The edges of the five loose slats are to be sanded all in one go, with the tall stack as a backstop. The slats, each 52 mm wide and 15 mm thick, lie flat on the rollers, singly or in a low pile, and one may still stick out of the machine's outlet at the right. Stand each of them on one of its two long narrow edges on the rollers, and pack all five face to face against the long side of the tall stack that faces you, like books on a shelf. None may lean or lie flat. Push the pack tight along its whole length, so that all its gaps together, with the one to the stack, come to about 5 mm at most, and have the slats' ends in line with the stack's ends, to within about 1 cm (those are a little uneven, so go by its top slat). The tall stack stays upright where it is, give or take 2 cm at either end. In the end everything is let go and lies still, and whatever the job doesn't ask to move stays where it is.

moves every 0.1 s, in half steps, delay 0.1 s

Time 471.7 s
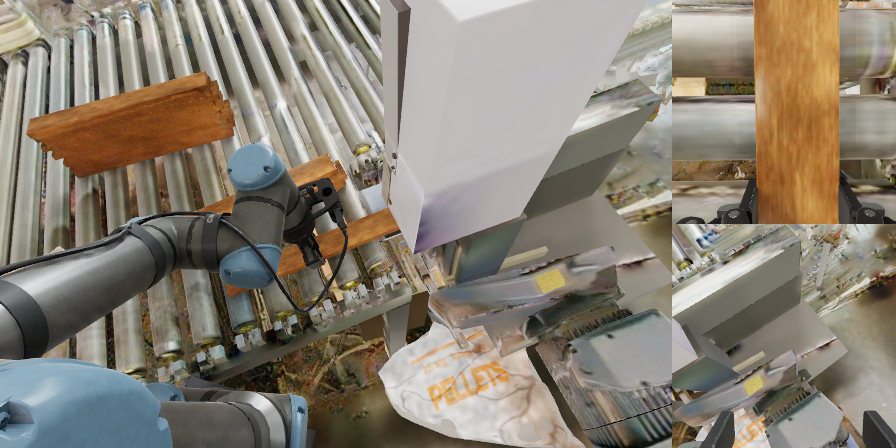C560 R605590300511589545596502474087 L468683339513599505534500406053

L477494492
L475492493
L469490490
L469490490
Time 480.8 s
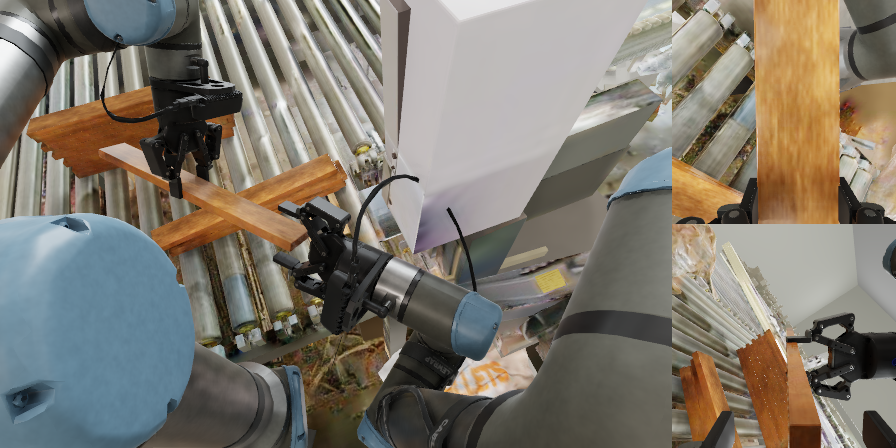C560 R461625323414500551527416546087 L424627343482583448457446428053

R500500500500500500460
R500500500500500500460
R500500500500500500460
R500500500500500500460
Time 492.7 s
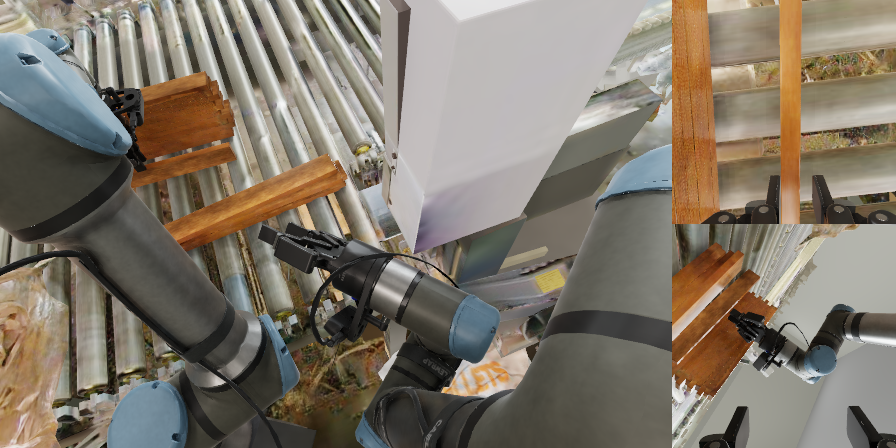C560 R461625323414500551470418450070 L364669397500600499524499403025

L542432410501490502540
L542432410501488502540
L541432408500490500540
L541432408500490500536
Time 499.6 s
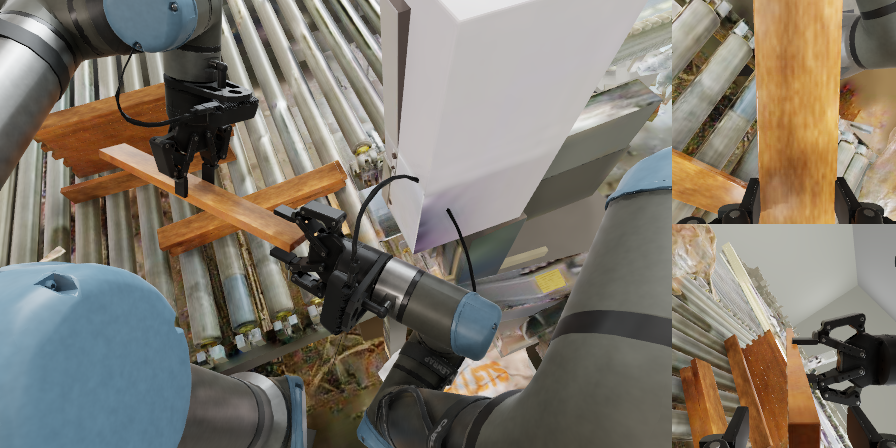C560 R461625323414500551528416547070 L427626343473584453457446428052

R500500500500500500460
R500500500500500500460
R500500500500500500462
R500500500500500500470
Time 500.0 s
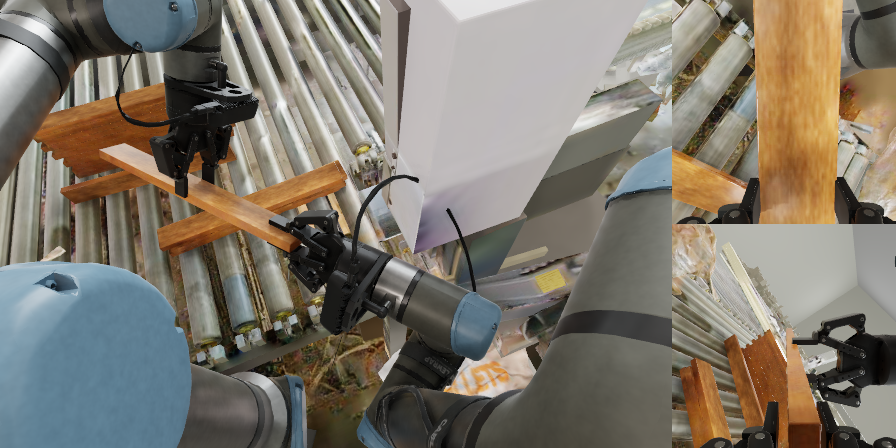C560 R461625323414500551528416547023 L427626343473584453457446428052

R500500500500500500483
R500500500500500500483
R500500500500500500483 L500500500500500500529
L500500500500500500529
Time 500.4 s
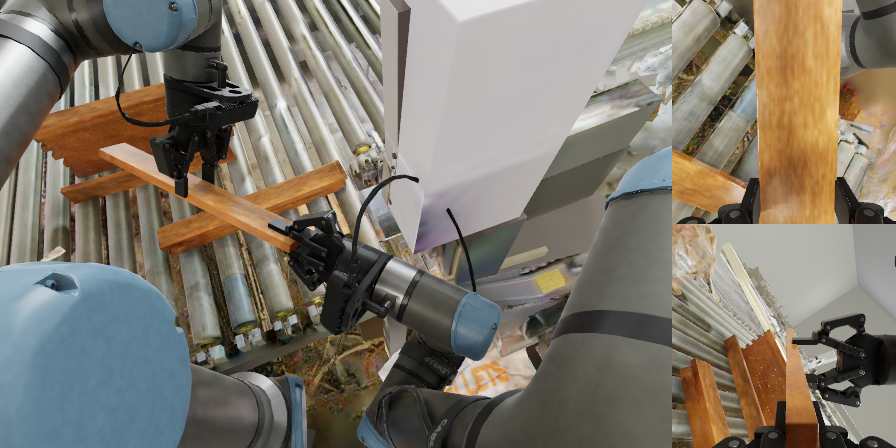C560 R461625323414500551528416547016 L427626343473584453457446428052

R500500500537500477490 L500498500488500508529
R500500500577502454490 L501498502474500515521
R500500500607502436490 L501496504466500521508
R500498500608500438490 L501498504465500519500
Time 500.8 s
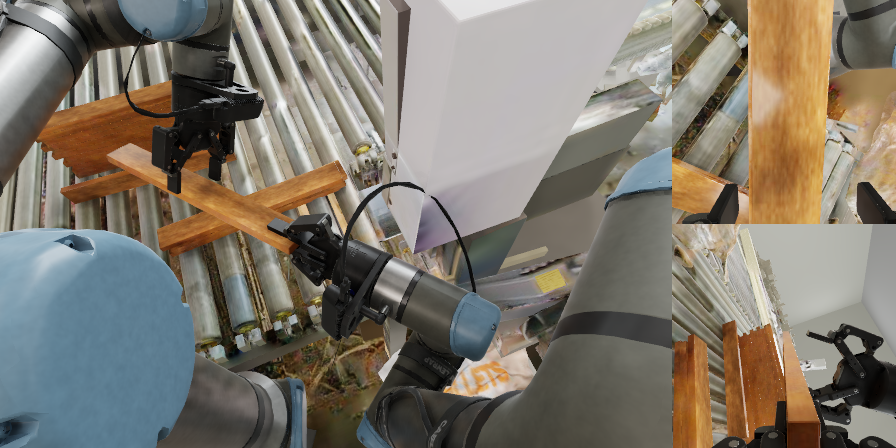C560 R461625323414500551512403520016 L427625343468577445461437433081

R500500500569500459490 L501498502477500513500
R500498500568500461490 L501500502477502513460
R502498499572500457490 L501498502477502516460
R502498499569500459490 L502498503477500513460
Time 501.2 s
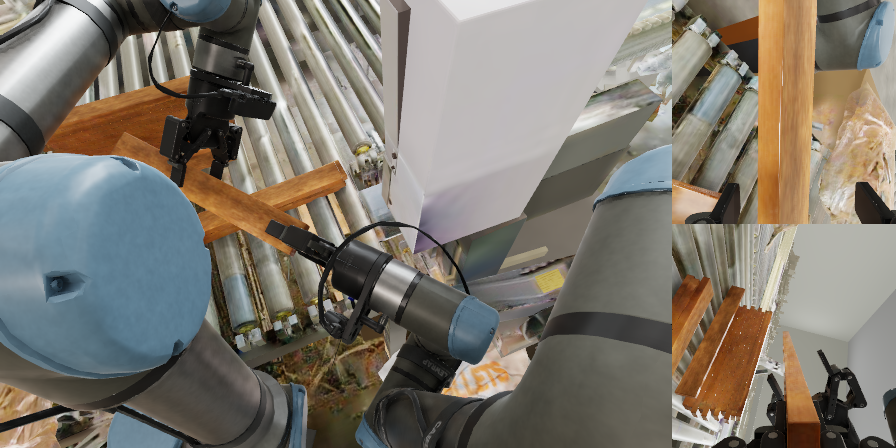C560 R461625323414500551487403478016 L427625343462566435466425443080

R499500498534500482490 L501500502490500507460
L500500500498500501460
L500502500500500500462
L502500499500500500478
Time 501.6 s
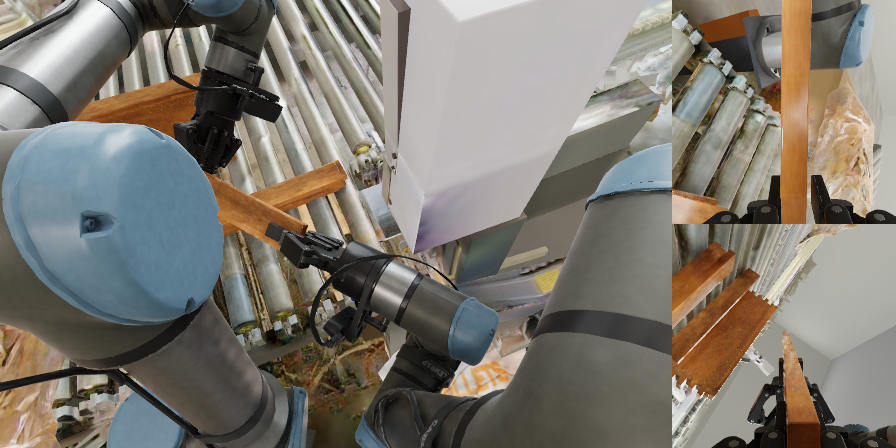C560 R461625323414500551471418451016 L427625344458557429471418450019

L502500499500500500485
L502500499500500500485
L502500499500500500485
hold
R500498500499500498540
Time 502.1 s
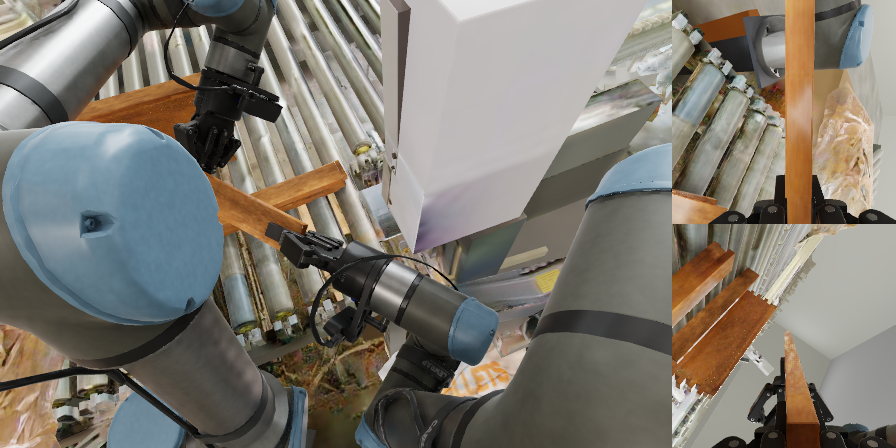C560 R461625323414500551471418451016 L427625344458557429471418450016

R500500500499500498540
R500500500500500500540
R502500499500500500540
R502500499500500500531
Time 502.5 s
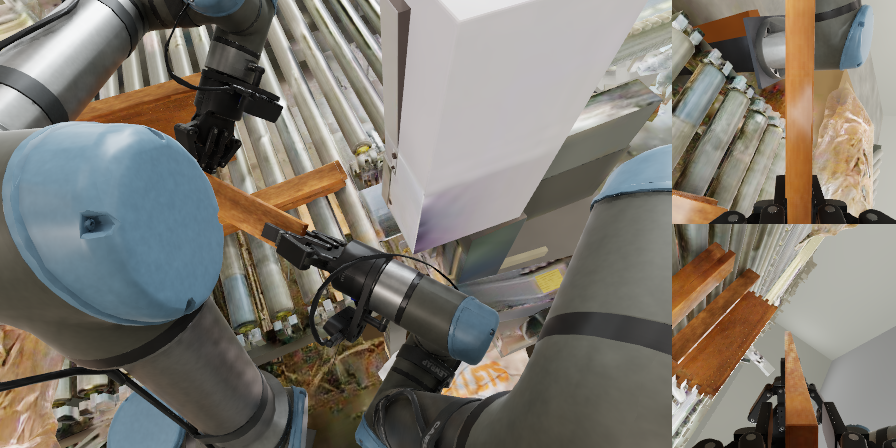C560 R461625323414500551471418451045 L427625343459557429471418450016

R500500500500500500518
R500500500500500500506
hold
hold
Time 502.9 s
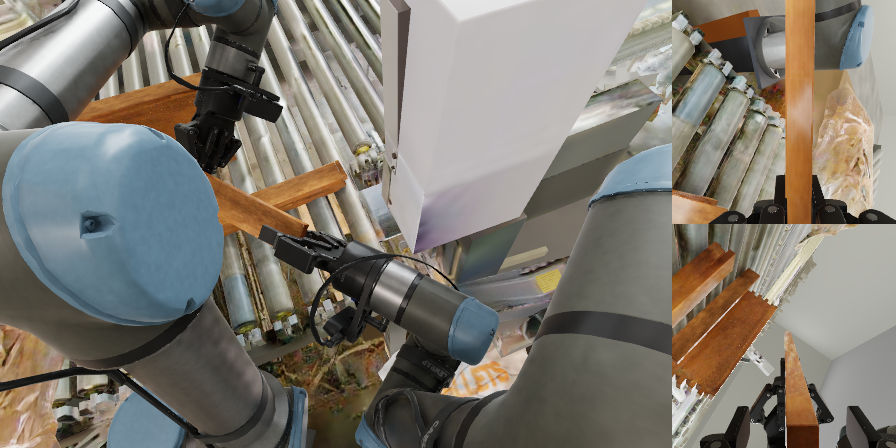C560 R461625323414500551471418451069 L427625343459557429471418450016

L485478527514498493490
L473454555529494482490
L447432578540490477490
L436430576540488477490
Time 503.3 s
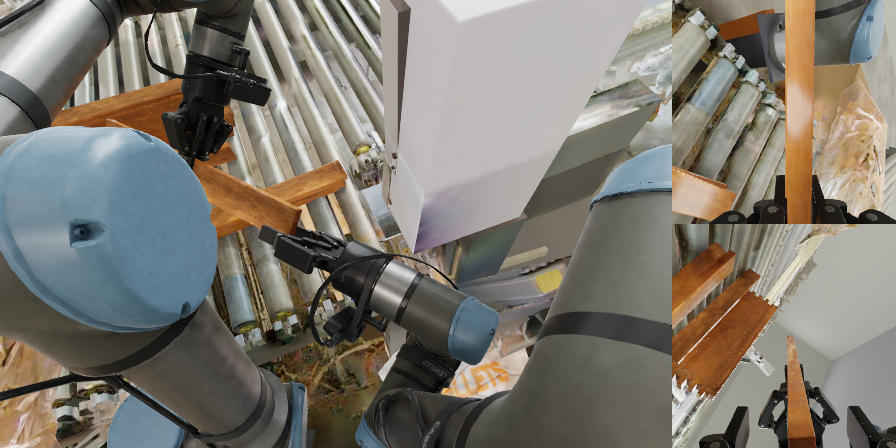C560 R461625323414500551470418451070 L424620349464567435467426442016

L451454549525492487490
L479478522513496494490
hold
hold
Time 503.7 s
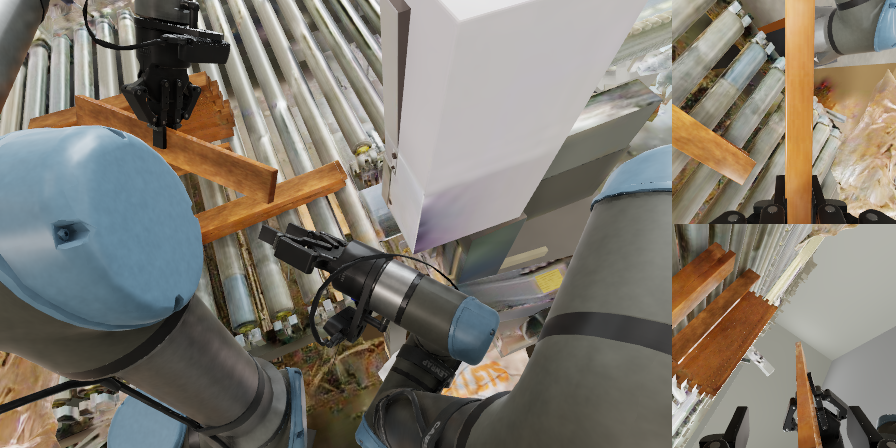C560 R461625323414500551470418451070 L417613357472578444465437430016

L499504506
L491518516504494499490
L482540530510488498490
L469566543515482497490
L459584553518478495490
L446600562523472494490
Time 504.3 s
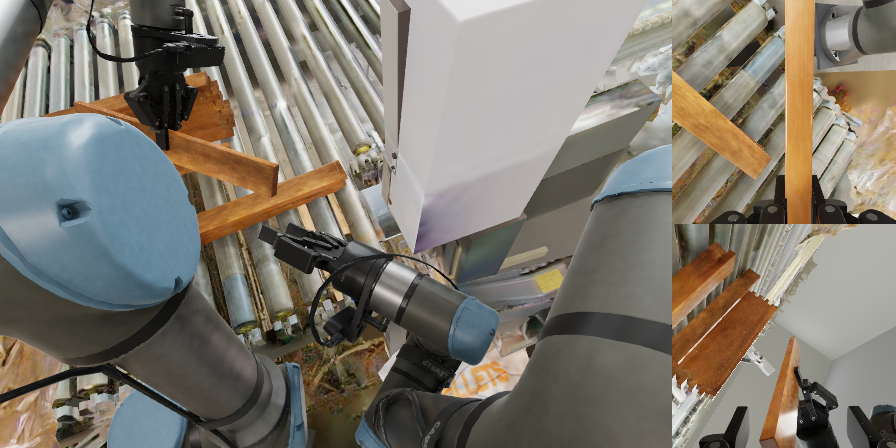C560 R461625323414500551470418451070 L413620363477582448470443423016

L435610567527468493490
L427616570531466496490
L419616569531466496490
L412616563531466496490
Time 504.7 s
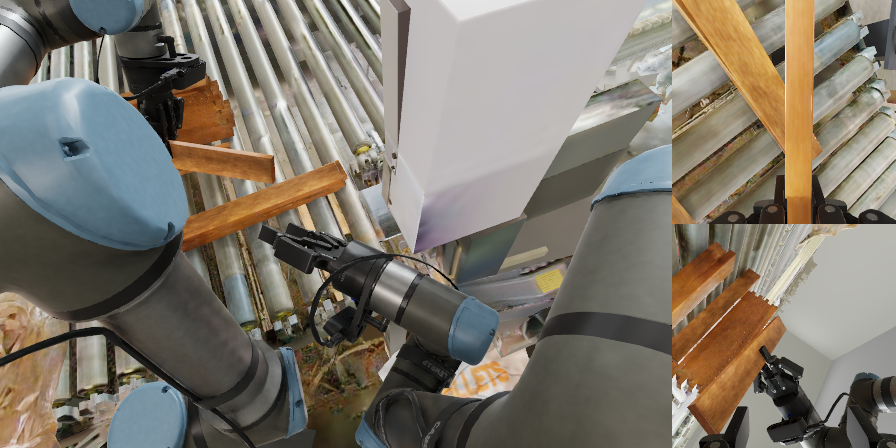C560 R461625323414500551470418451070 L402639375489591460484459410016

L405612556533466494490
L405608549532466497490
L405598542533468499490
L411586533529470499490
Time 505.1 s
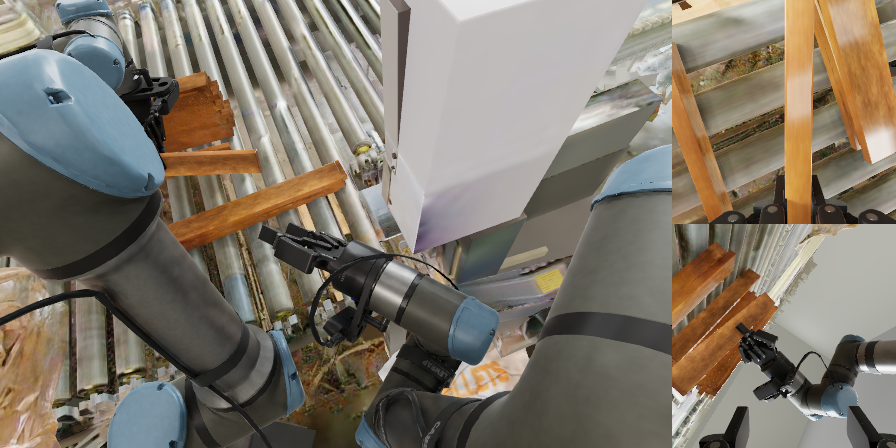C560 R461625323414500551470418451070 L385659385498598478504478402016

L417574524529474499490
L427562517523478498490
L439550511520482501490
L453536506513486501490
